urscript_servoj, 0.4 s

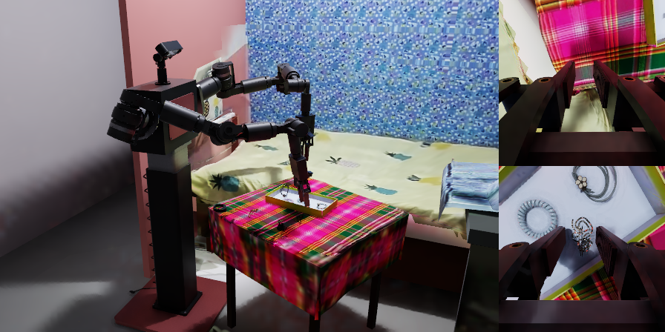R joints -16 99 75 -28 25 79 2, 557 72 36, 16 13 -98, 62 -79 -1, 40. L joints 2 30 -8 -97 -98 82 -26, 482 358 132, 1 0 -100, -57 -82 0, 24. Camera 930 -1681 847, -32 88 -34, 94 34 0
servoj([-0.2770, 1.7321, 1.3117, -0.4960, 0.4311, 1.3829, 0.0434]) # right
rq_move(137) # right
servoj([0.0277, 0.5287, -0.1424, -1.6982, -1.7095, 1.4302, -0.4557]) # left
rq_move(183) # left

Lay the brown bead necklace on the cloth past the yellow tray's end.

servoj([-0.2980, 1.6676, 1.2838, -0.7004, 0.4772, 1.5417, 0.0893]) # right
rq_move(134) # right
rq_move(181) # left
